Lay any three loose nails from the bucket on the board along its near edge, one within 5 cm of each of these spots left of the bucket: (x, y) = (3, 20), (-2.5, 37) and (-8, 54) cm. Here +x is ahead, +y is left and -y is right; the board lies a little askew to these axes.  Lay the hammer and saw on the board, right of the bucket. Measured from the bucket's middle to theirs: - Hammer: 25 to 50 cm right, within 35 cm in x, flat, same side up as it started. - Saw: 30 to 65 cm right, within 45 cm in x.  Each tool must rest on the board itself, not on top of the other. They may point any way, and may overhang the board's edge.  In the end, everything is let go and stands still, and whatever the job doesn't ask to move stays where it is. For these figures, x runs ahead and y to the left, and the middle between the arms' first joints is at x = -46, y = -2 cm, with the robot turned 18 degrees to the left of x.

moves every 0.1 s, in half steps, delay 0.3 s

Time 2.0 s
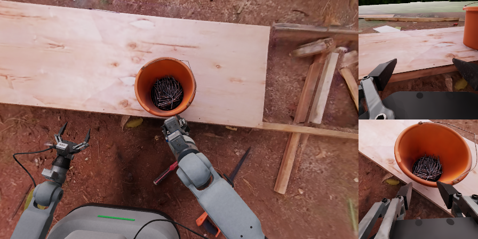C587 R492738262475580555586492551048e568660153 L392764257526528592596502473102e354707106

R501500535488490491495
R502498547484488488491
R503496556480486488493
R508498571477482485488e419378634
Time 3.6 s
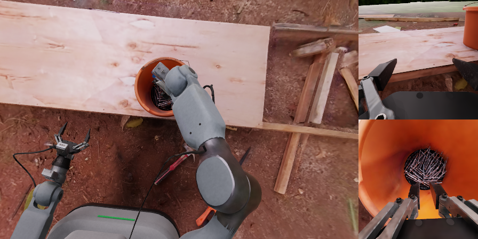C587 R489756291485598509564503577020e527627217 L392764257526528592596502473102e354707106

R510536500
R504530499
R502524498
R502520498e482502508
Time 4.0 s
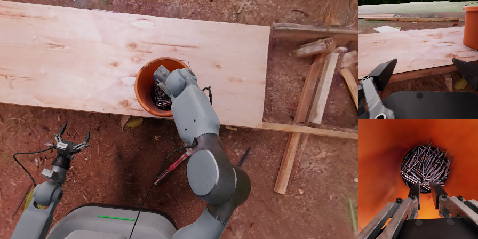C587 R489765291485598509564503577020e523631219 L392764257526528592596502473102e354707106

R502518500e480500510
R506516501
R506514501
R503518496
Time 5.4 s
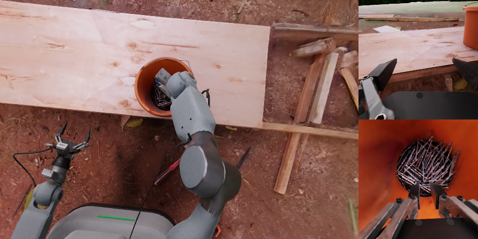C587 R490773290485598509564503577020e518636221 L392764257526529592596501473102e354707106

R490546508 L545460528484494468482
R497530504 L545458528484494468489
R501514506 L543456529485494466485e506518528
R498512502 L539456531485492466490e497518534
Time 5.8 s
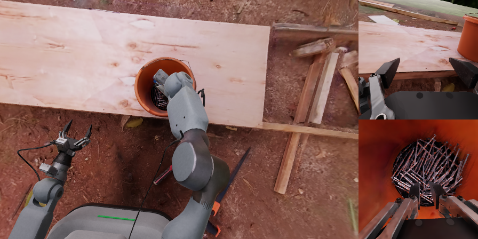C587 R487782292485599508564503577020e514644223 L398761261528533590596482477090e354709109

R496508499 L543460529484494468485
R498508498 L545460528484494468489
R498508498500500500480 L539460529484492468485e515520538
R497508495500500500480 L537460530484492468490e502518541
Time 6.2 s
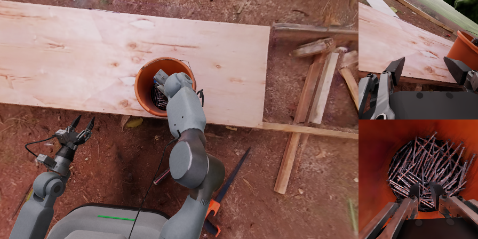C587 R487785293485598509564503577020e513648223 L406754266531538587589457487073e356713114

R499502494500500500488 L538466524487496473488
L534468522489496475492
R501476496 L526472520488496477489e499512533
R501454496 L524470521490496478493e484510538
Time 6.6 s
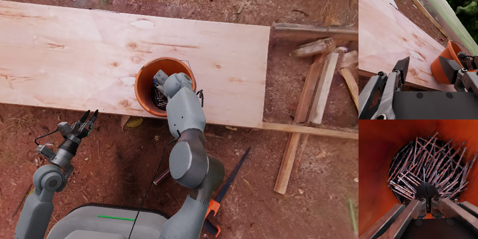C587 R487786293485598509564503577003e513647223 L415747271537541584576435498055e360717121

R499408504502498502498 L526474520490496480490
R497376504501496504498 L529476518488496479493
R495356505501494506498 L528474520490496478490e498510536
R494354501501494506498 L526474524490494478493e481506541
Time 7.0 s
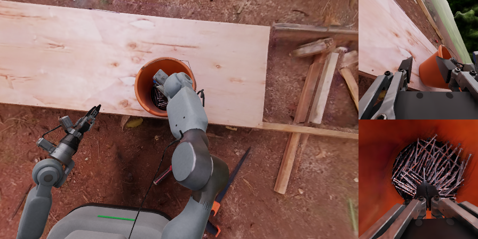C587 R487780292485598509564503577003e515642222 L419743274540542581565425506044e361719126

R466366497501494506498 L528482520488496479490
R440376494501492504498 L535480520488496477493
R392422488501492506498 L536482524486494477490e505508542
R366460488501494504498 L537484528485494474494e491506551
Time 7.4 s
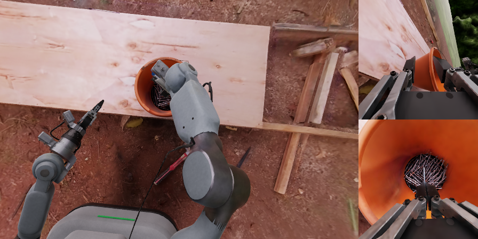C587 R486750293481598509561504579003e520622219 L426738278545542579550415516032e363721134

R355494480499494504498 L542496531488496479494
R359502483 L548508533490496481500
R395508486 L542514525491498486500e495502542
R423506488e450496514 L528514520494498491500e469498540
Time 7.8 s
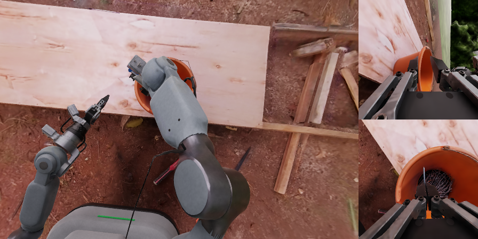C587 R466739292478597509559506581003e516614219 L433736283549541577536410525023e365723141

R468502497e470492506 L512510511
R495498503 L508506502
R507496506
R504496503
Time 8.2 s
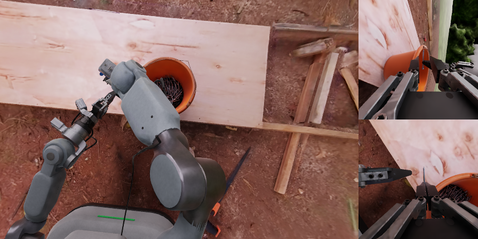C587 R445741289476597508557507582003e506615222 L440738287551541576527409531021e365723148

R504496503
R504496503
R504498503
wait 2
L510504510
L520510521500502498500
L523512525e477496542
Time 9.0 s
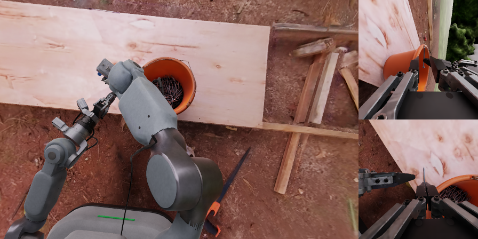C587 R445740289477597509557506582003e505614223 L440738287551541576527409531021e365723150

Re488486499 L518516522e466492546
Re488486499 L510510512
L508504502
L502502498500500500480
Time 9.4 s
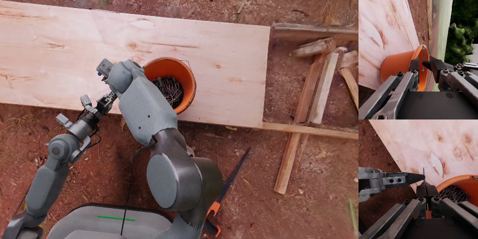C587 R446740289477597509558507581003e505614223 L443740292552540576526408530021e363723154

R496498499 L500500500500500500480
R496498499 L500502498500500500488
hold
hold
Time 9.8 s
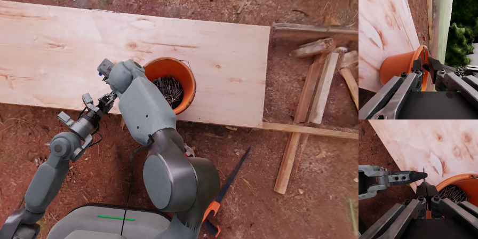C587 R446740290477597509558506582003e504613223 L444740293552540576526408530004e362723156

hold
R498500498500498502515
R498500500500498502515
R498500500500500500513
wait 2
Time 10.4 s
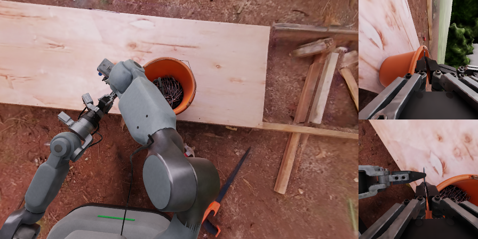C587 R445740289476597508557507582013e504613223 L443740292552540576526408530004e362723156

hold
hold
R511492498 L477502501
R519484496 L454506505
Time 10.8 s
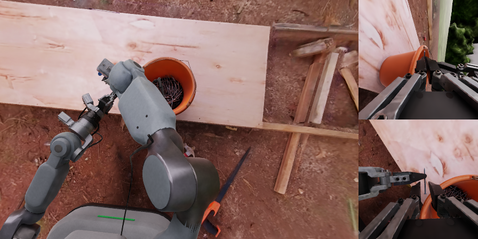C587 R446740289477597509557506582017e504612222 L444740292552540576526408530004e360722156

R543482499498502498500 L407522507491494504497
R561486501497504495500 L380534506482490508497e437482499
R583494505495506493500 L364544506475486513497e440480506
R594500510496506491500e510486492 L362548504468484514497
R601504513496508491500e505490495 L364548504467484513497
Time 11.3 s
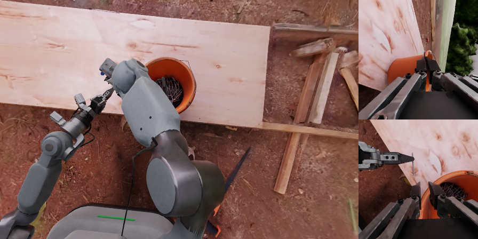C587 R450737289478597508557506582017e506610221 L432744292550545574527411535004e356721155

R603502516496508489500 L361546508468484514497
R603506516496508489500 L362550506468482514497
R603510516496508489500 L362552504468482514497
R594532511496508491500 L360554503466482515497
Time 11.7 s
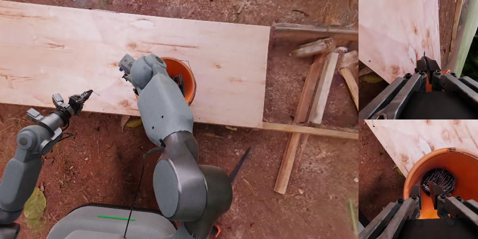C587 R468737290483598506561506579017e508608220 L406755291538565565531424558004e346717158

R584552509495506493500 L358554505466482515497e485484550
R563574503497504495500 L362552506467482513497e487482554
R548586504499504496500 L362554504467482513497
R529596500e490570518 L362556504467482513497
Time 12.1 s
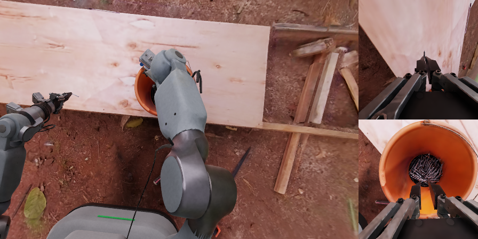C587 R486741293490599504565504576017e511611220 L379767290523583551531444577004e340714165

R519598498 L367562501467484513497
R511588498 L403570504478488508497
R511576498 L433574506487492503497
R508554502 L469558500494496501497
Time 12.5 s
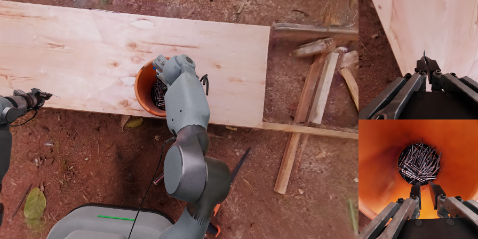C587 R493760293492600503566503575017e510625223 L349779290508595529525470592004e338709177

R508540502 L490536500
R505520503 L500516502500500500514e492492507
R506508501 L500508502500500500511e491492506
R504502501 L495500503500500502509
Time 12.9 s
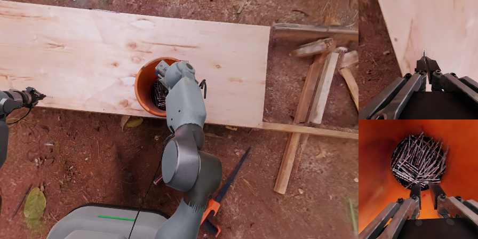C587 R494771293492600503566503575017e509634225 L340790290506597524523475594004e338707183

R504502499 L497498504
R502502498 L497498504
R502502498
R502502498
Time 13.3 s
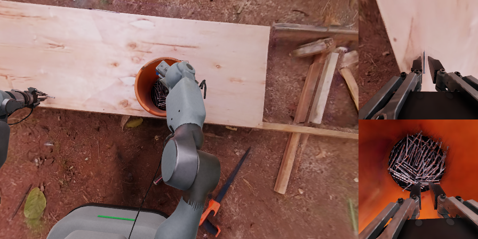C587 R495772293492600503566503575017e508636225 L341791290506597524524476594014e337706183

R502502498
R502502498
R502502498
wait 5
R495512505 L500488498
R487526512502502502500 L500476498
R478546518503504505500 L506456499
R473558523503506505500 L511442498505500497500
R480548516 L535434497511504494500
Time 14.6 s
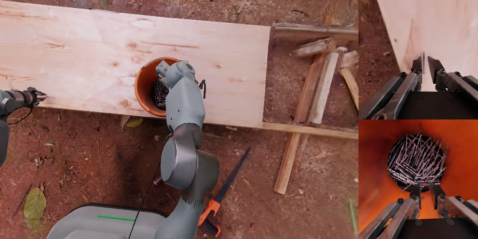C587 R494775294492600503566503575017e507640225 L340789290505597523523476594014e336706183

R492532509 L554436495515508495500
R503516507 L577444492520510494500e479504453
R501512504e507518495 L586450491522510492500e480502451
R498508502e507512495 L586458487520512494500
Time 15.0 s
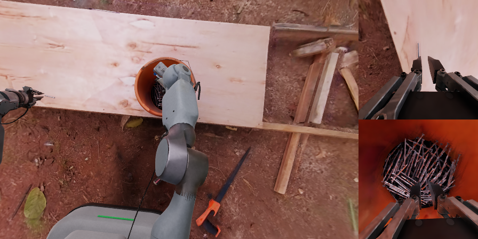C587 R490784296490599504568504573017e503649225 L344779290507596527524472593014e334706179

R498504502 L591458486520512494500
R498504500500502502483 L590456488522512492500
R498504498500500500483 L590456488522512492500
R500504498500500500490 L586456489520510492500
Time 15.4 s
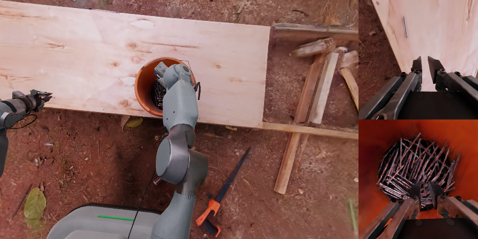C587 R491786297491599505568503573017e504652225 L360770288513591540528458586014e332707170

L590456488520510492500
R500482500 L591458486522512492500
R500462500 L591458484520512492500
R500420502504498503498 L589458486520510492500
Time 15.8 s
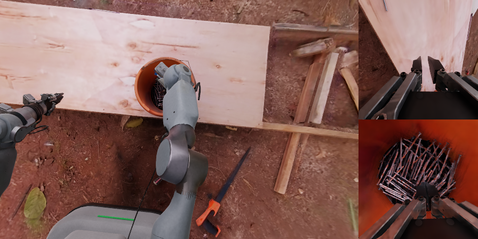C587 R490786297490599505568503573003e504651225 L378760287521582553532443576014e334710162

R498392502503496505498 L590456488520510492500
R494374499502494509498 L591460484520512492505
R489370496504492509498e552398478 L589458486520512492505
R481372494504492509498e549402471 L589458484520510492500
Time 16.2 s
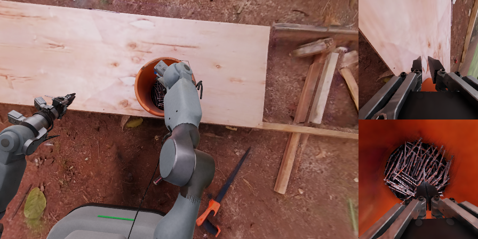C587 R491776297490599505567503574003e508642225 L393753286528573562534432565014e336713158

R463372492504492511498 L589456484520510492500
R423400486504490509498 L591460484520512492500
R399426483505492507498 L588460488520510492500e536518485
R373468473501492506498 L591468493520510492500e541518488
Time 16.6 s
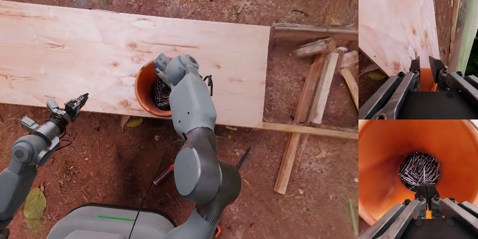C587 R489751296484598507563505577003e516623221 L410744284536562570534422552019e340715154

R368490474501494504498 L595472495520512492500
R372504475501496504498 L578494508516510493500
R379506475501496504498 L565508520511508494500
R410506481e456500513 L543516521507506497500
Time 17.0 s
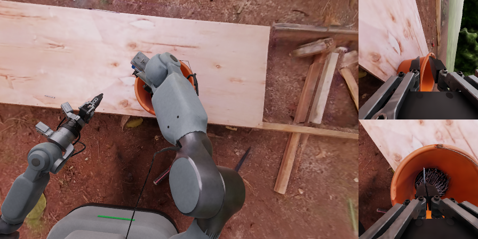C587 R466739293479597509559505580003e513613220 L430736283545547576533412535019e347718152

R435504486500496502498e461496510 L529514516504504499500
R474500497 L512508509
R496498501 L508504502
R503496505
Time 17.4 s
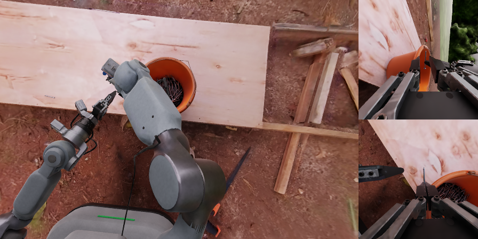C587 R448740289476597509557507582003e506613222 L439737287549541577532410528019e351720154

R502496502 L504498499
R502496502 L504498499
L504498499
hold
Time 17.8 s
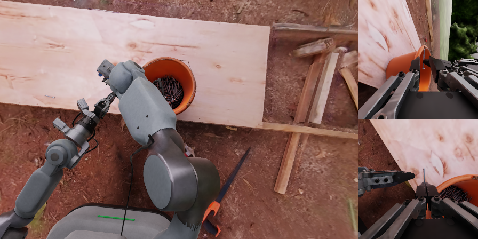C587 R446741289476597509557506582003e504613223 L440738287549541577532409528019e352720155

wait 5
L510506510
L520512521
L519516525
L514516523
L505510513
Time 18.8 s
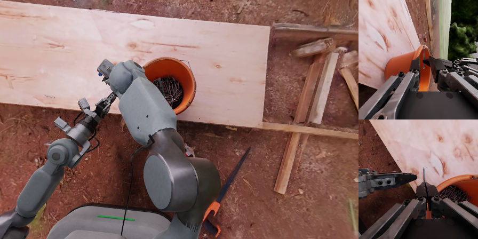C587 R446740289476597509557506582003e504613222 L441738289549540577532409527019e353720156

Re490494500 L503506505e494496509
Re490494500 L500502500500500500482e491496506
L496502501500498500482
R496502497 L496504501500498500489
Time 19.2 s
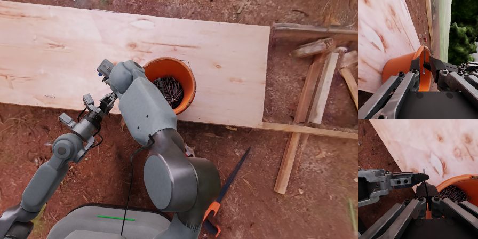C587 R446740289476597509557506582003e504613222 L444740292549540577532409527019e356721160

R496502497 L496504501
R496500497 L496504501
R496500497 L496504501
R496502497500500500515 L496504501
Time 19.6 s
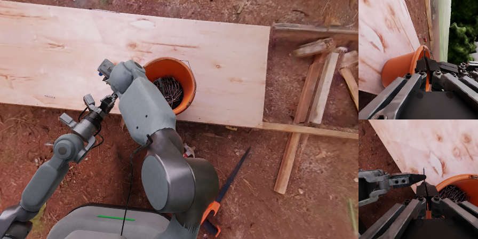C587 R446740290477597509557506582003e503612222 L444740292549540577532409527004e355721160

R496502497498500500515 L496504501
R496500497498500500512
hold
hold
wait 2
